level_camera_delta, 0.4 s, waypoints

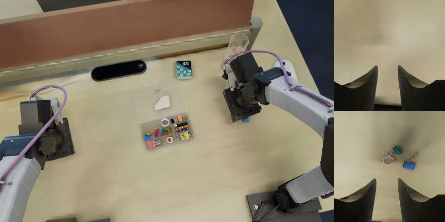R 232 812 315, -8 98 17, 94 2 34, 33. L -294 759 194, -11 92 38, 97 0 26, 30. Camera 868, 0 92 38, 100 0 0

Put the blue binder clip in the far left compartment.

R533499511504519499499 L500500500500500500500
